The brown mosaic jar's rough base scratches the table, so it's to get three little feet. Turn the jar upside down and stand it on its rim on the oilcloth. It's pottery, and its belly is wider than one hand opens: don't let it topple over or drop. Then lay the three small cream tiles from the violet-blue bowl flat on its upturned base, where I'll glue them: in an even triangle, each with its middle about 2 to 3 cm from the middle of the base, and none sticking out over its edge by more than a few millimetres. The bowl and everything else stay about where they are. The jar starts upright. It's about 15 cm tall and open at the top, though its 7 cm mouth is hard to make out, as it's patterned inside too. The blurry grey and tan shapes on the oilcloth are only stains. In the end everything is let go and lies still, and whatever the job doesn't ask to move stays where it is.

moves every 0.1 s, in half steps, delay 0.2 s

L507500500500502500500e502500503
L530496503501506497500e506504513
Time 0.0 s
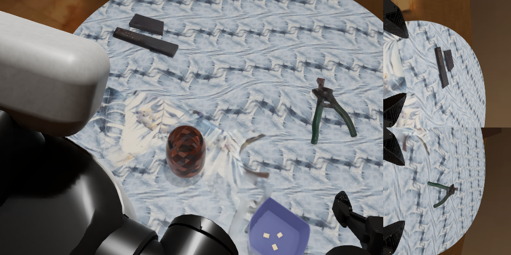C559 R588690324511558581599500487093e507684252 L413688416554556563575502434093e368682305

L563492503500514493500e513508525
L593486501501522490500e519510538
L619480499501530487500e522510547
L643472491503536486500e529510557
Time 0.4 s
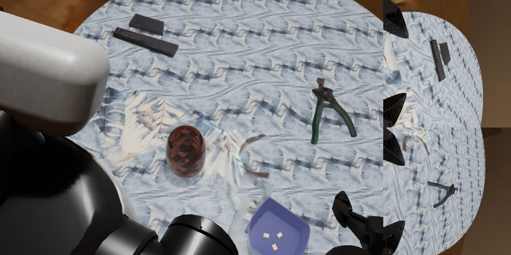C559 R588690324511558581599500487093e507684252 L421687416560554559570500429093e370683309

L660466480504542488500e534508566
L674458465507548489500e538504576
L677456451509552492500e541500581
L675456433508556495500e545494587
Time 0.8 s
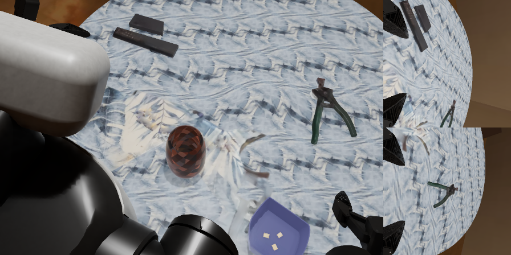C559 R588690324511558581599500487093e507684252 L451681413578547542549496413093e377684321

L667460420510558501500e545486592
L654468406513560506500e547478594
L637482398516558511500e544470590
L615498393518556517500e543464588
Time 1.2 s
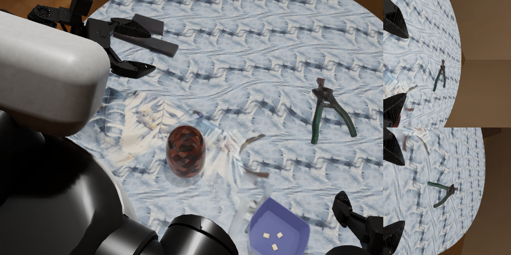C559 R588690324511558581599500487093e507684252 L485673399590543510510501401093e385683338

L590514395518556522500e541458585
L567530407519552526500e538452580
L544548423522546531500e533448576
L521558440523540533500e529444569
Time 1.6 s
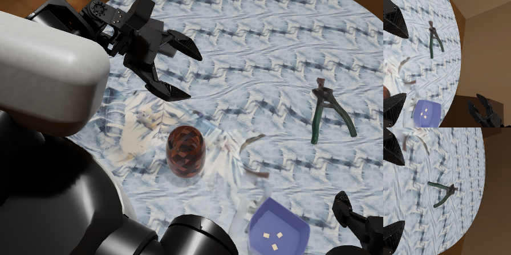C559 R588690324511558581599500487093e507684252 L507673377582554480469511405093e394675355

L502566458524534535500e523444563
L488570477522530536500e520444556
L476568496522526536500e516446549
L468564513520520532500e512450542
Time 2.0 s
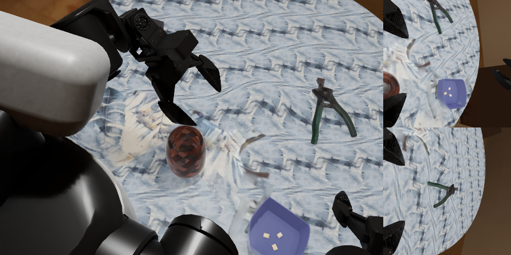C559 R588690324511558581599500487093e507684252 L511685365559575470442514420093e399664369

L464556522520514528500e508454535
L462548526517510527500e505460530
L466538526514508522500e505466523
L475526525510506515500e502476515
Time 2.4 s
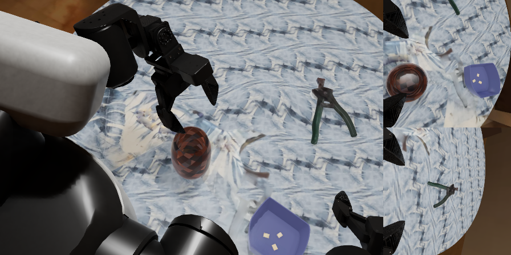C559 R588690324511558581599500487093e507684252 L505697367537589475429510431093e402655376

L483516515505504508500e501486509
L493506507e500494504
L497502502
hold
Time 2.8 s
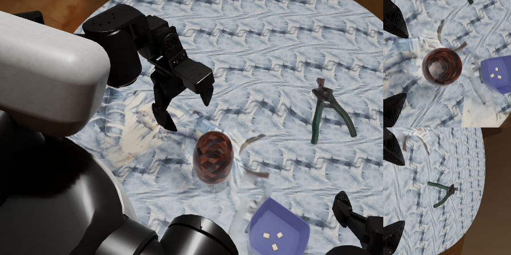C559 R588690324511558581599500487093e507684252 L501701370528593479425507434093e403651379

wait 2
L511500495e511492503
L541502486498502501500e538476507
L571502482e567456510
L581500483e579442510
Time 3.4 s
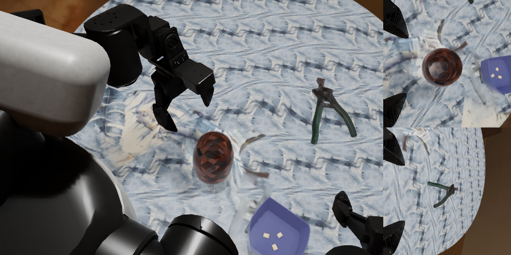C559 R588690324511558581599500487093e507684252 L501701370528594479425507434093e403650380

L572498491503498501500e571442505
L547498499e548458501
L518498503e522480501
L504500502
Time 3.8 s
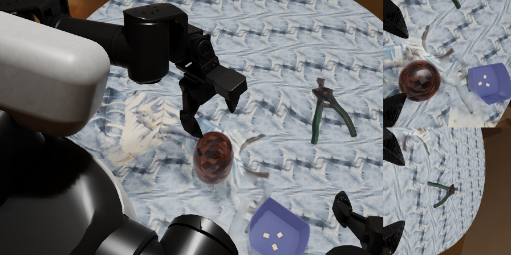C559 R588690324511558581599500487093e507684252 L516702366528593477425506434093e417640381

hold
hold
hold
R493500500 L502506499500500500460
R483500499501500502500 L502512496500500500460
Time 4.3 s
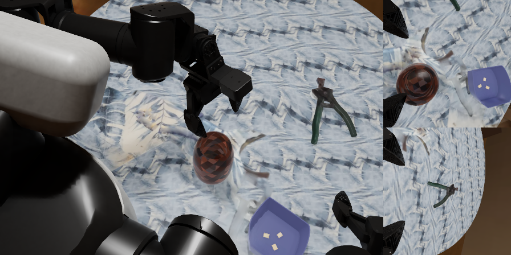C559 R588690324511558581599500487093e507684252 L518702367528594478425507434093e419637381

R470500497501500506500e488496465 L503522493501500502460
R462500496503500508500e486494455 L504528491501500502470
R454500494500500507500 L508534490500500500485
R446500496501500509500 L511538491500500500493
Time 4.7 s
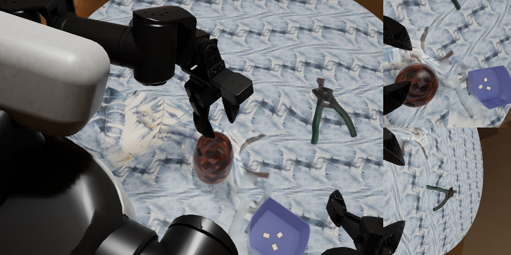C559 R584690324509557582599503487093e505684249 L518704366527594479425507434051e420638381

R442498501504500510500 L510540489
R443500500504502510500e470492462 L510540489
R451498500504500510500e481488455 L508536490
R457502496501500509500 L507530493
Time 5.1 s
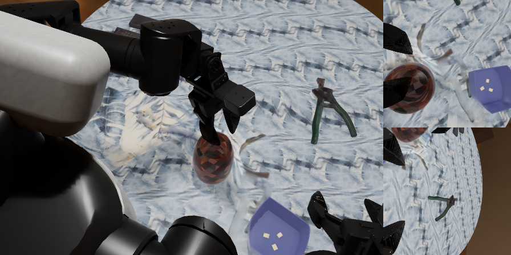C559 R573690323506556583599510486093e499683245 L521711364528594479425507434041e422642378

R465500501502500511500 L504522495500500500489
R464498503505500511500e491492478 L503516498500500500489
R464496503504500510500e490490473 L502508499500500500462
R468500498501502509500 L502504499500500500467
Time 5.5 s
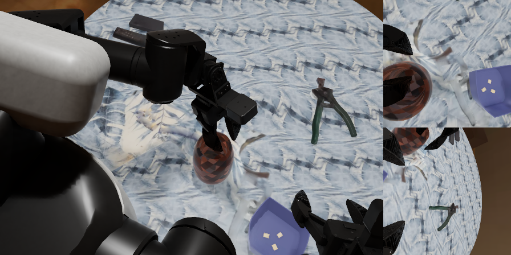C559 R565689324502554584597518486093e495682240 L522717363527594479425507434035e423644376

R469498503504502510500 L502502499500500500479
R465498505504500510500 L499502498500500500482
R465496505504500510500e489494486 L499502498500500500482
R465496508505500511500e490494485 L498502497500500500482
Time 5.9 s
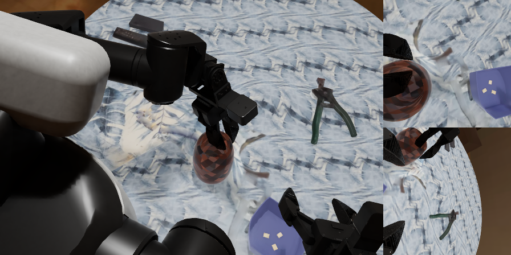C559 R558689324500552585596525485093e492681237 L522717363528594479426507434019e424644376

R469498503502502511500 L499498498
R468498506502502511500 L499494498e501488506
R466496509504500510500 L499490498496498500490e500486507
R468496508504500510500 L498484501492494503490
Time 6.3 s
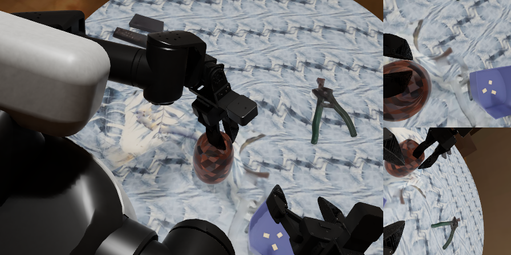C559 R552689325497550586594532485093e490680236 L522717363528594479426507434019e424645376

R470498505504502510500 L499476510488488503490
R471498506504502510500 L503470512482484502490
R470500505501502509500 L503470512475478501490
R469498507501500509500 L499472513471474502490
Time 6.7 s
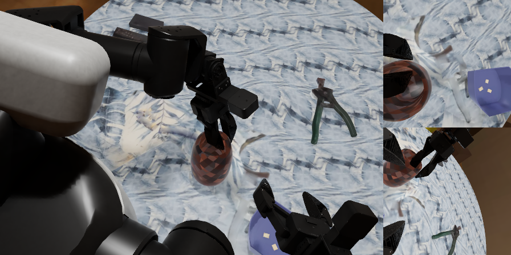C559 R544688328493546588591540486093e487679232 L521715363526593473429500429019e423643377

R470496509502500511500 L497474514469474500490
R471496511504502510500 L500474514471474499490
R473496510504502510500e495486477 L498474515470474497490
R472500508502502511500 L499472513469476496490
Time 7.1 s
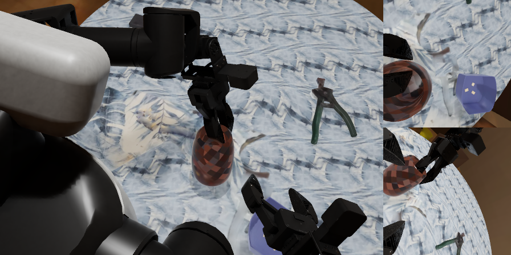C559 R538687330490544589587547487093e486677230 L520711364531586460443483420019e422645377

R476500510502502511500 L497474514469474496490
R472498512502502511500 L497474514468474494490
R472498512502502511500 L496474517469474491490e469514503
R472498512504500510500 L494476518469474491490e466516502
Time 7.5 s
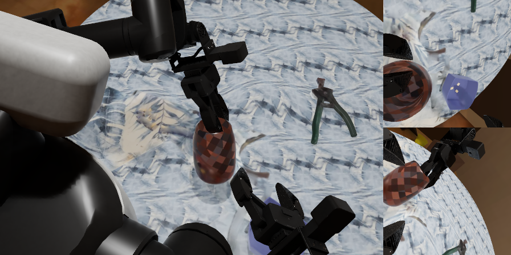C559 R532686333488541590583554487093e485675227 L519707366540576449457466416019e418649376

R472500515505500511500 L494476520471476492490
R471500518503500512500 L496474517470474490490
R473500517503500512500 L497472514470474486490
R474496519502502511500e499492487 L495474515472476485490
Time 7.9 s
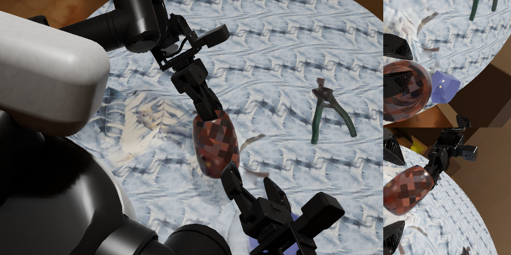C559 R526685336485537592579560488093e483674225 L518704369554562442470450419019e411653376

R473498517502502511500e499490487 L495472515472476485490
R471500518503500512500 L496470517472474482490
R472500520503500512500 L493470516473474479490
R473494521505500511500e500496493 L493472516473476479490
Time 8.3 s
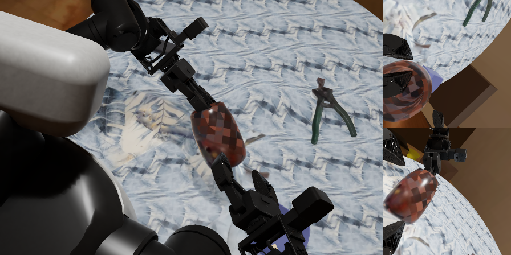C559 R521684340484534593574566489093e483673223 L517700372569544443479437426019e404661371

R474494523504500510500e504494488 L493472516475476478490e460534466
R472500520502500511500 L494470518476474477490e460534462
R473498521503500512500 L490474518476476477490
R477496524503502512500e506496491 L492474517478476476490
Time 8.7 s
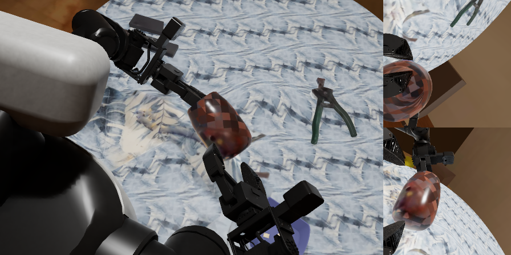C559 R516683345482531593569571490093e483673223 L516697375584524451483426435019e396670363

R478494525505502511500e514492484 L493472516480474475490
R471500521502498511500 L492468514479476473490
R473498521502498511500 L492468514480476472490
R478494525505500511500e511500495 L492468517482476471490
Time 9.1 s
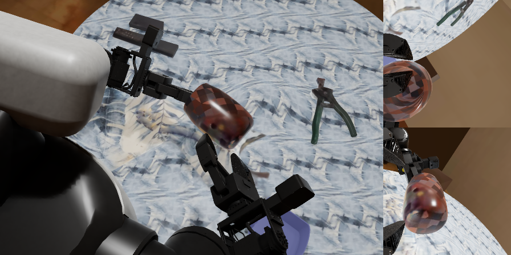C559 R512681349481527595564576491093e483672222 L514694378593507463483420442019e391676354

R479494527505502511500e519496488 L492470514484476470490e484520448
R473502524500500512500 L492470517484476470490e486516452
R474498526502500511500 L490478514485476472490
R479492527504500510500e521502499 L490478514485476469490
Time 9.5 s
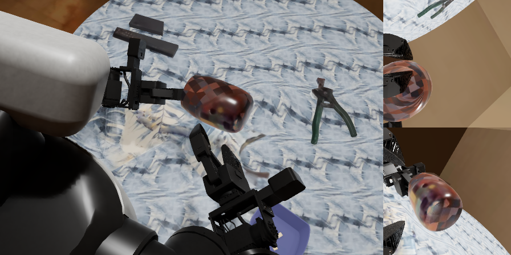C559 R507680355480523595557582493093e485673222 L512689382597482483476417449019e388682340

R482494528501500506500e532500492 L491474515487476468490
R473500524 L490476518487476468490e511508465
R476494526 L489476516490476469490e512504474
R482492528e530504503 L492482510495478473490
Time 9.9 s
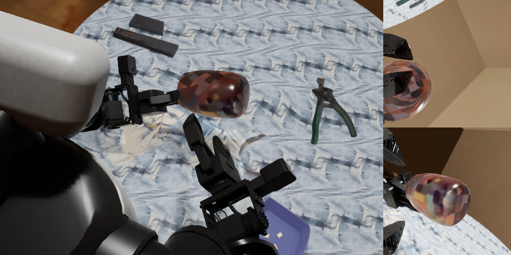C559 R503679360479521596553584493093e488673222 L510686385592462503467418452019e389685330

R490494518e542496488 L498486504496488482490
R484502512 L499486506498492485490e508500505
R488500515 L495484510498490485490e501498513
R491498515e535496495 L500488500500494488490
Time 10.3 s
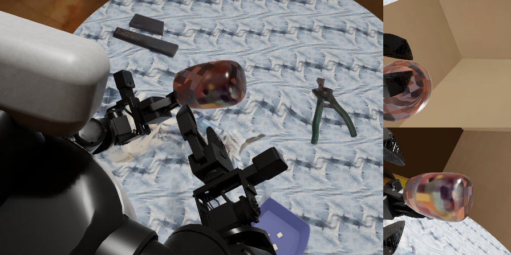C559 R500678364479520596553585494093e493674223 L508684387584448517461422451019e392686325

R493498511e545492489 L501488497501496490490
R489504505 L500486504500496493490
R493500507 L499484506500496493490e494498520
R496500509 L497484507500496493490e491496524
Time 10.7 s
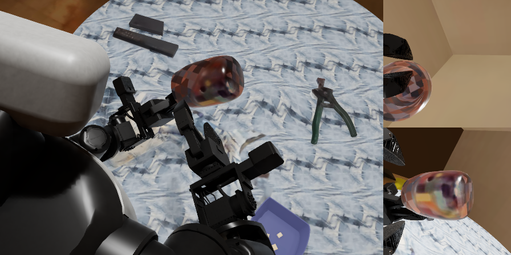C559 R499678367479520596553585494093e498674223 L508684388579443521459424450019e393686326

R496498509e528496496 L503490498502500496490
R496498509e533494496 L502488499501498494490
R490502504 L498486504501496494490
R496502500 L499488503e497496518
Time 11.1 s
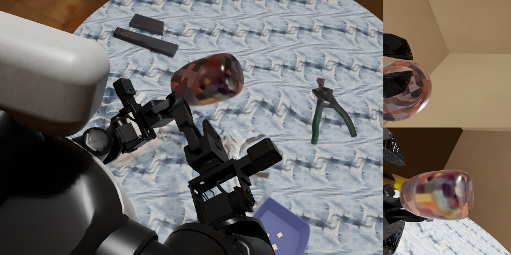C559 R499677369479520596553585494093e501674223 L508683388577441523458424450019e393686328

L499490503e494496520
L503490498
L500492500
L498492504
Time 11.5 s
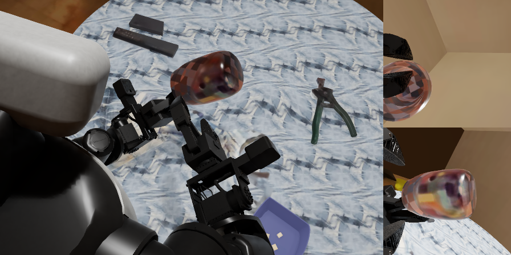C559 R498677369478520596553585494093e503674223 L507682389576440525458425449019e392685329

L498494501
hold
hold
hold
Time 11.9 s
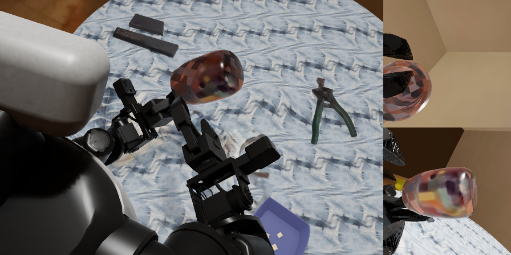C559 R498677369478520596553585494093e503674223 L507682389576439525457426449019e392685329

hold
hold
R494508528501500497500
R488514550501502494500
R486508553
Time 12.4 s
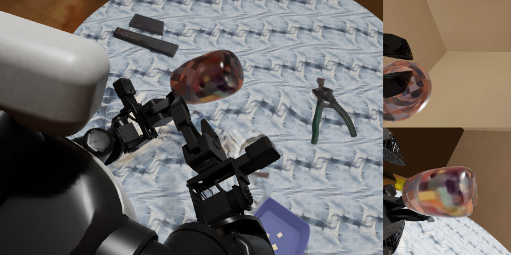C559 R498678370479521595553584494093e503674224 L507681389576439525457426449019e392685330

R487504543501500497500e519516538
R491504531e527510528
R490504525
R493504523
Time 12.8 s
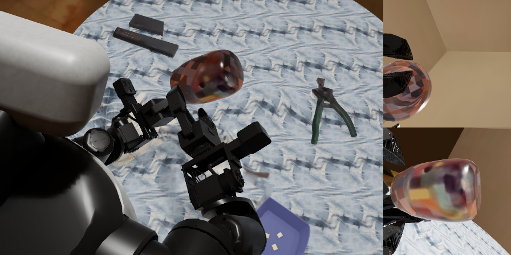C559 R496680379481521596556583493093e504678232 L507681389576439525457426449019e392685330

R496500517
R496500512e518500510
R496500512e522500510
R493502511
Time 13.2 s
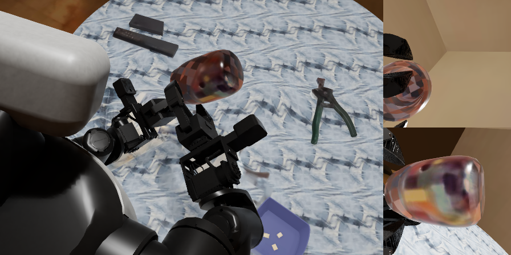C559 R495681382480521596556583493093e505680236 L507681389576439525457426449019e392685330

R495500510
R498500508
R498498508
R497500511e514500508
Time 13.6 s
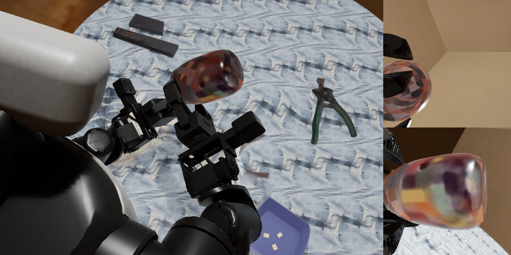C559 R494682384480521596556583493093e508680237 L507681389576439525457426449019e392685330

R499500510e517500508
R498500504499500498482
R498500501499500498482
R501500502500500500485
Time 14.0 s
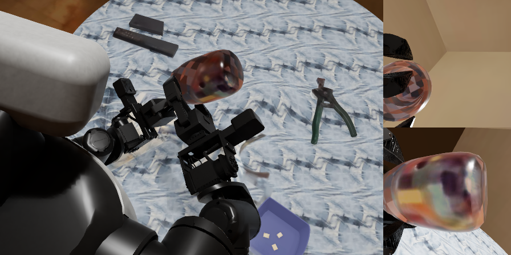C559 R494682386480521596556583494093e510680238 L507681389576439525457426449019e392685330

R501500502500500500485
R501500502500500500485
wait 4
L500500500502502499522
L500500500500502500522
L500502500500500500518
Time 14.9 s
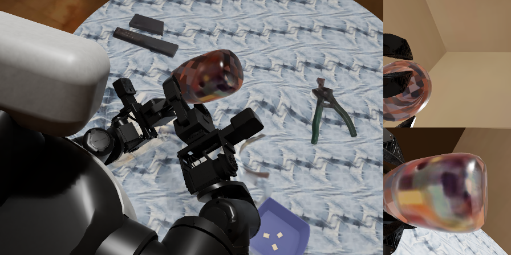C559 R494682386480521596556583494090e510680239 L507681389575439524457426448020e392685330

R497494499 L501506502498498501507
R497492499 L501510502
R497492499 L501510502
R497492499 L500508500
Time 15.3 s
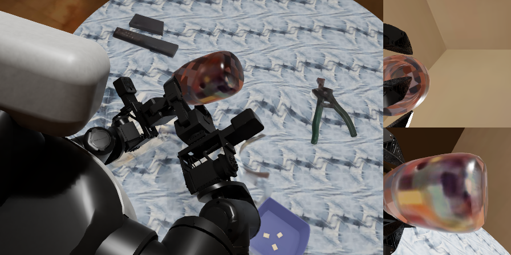C559 R494683386481522596556582492090e510680239 L507680389575438524456427448039e393685330

R498494501 L500506500
R500496500 L492510498
L485514495499500503500
L470526493497500511500
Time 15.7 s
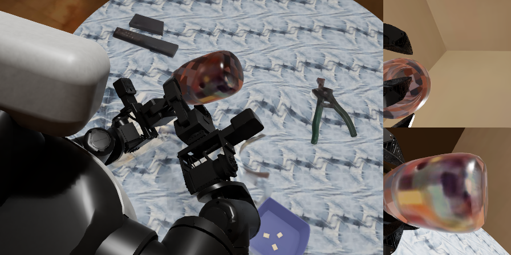C559 R494683386480522596556582493090e510680239 L507681389575439524456426448040e393685330

L459532490496500517500e432494500
L449538487494500518500e422490499
L450542477494502520500
L440534488496502517500
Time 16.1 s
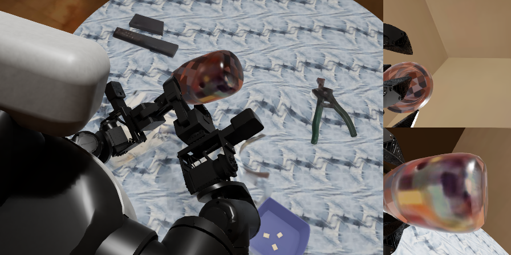C559 R494682386480522596556582493090e510680239 L501687388580446526463421450040e383685329

L432522500497502511500
L434514508498500508500
L434502508
L434490508
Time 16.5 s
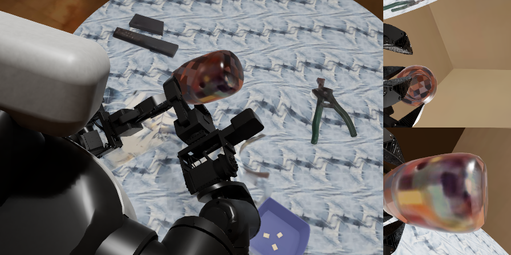C559 R494682386480521596556582493090e510680239 L489693386585455527471416454040e369682328

L439486508
L453488504
L455466504
L451440505
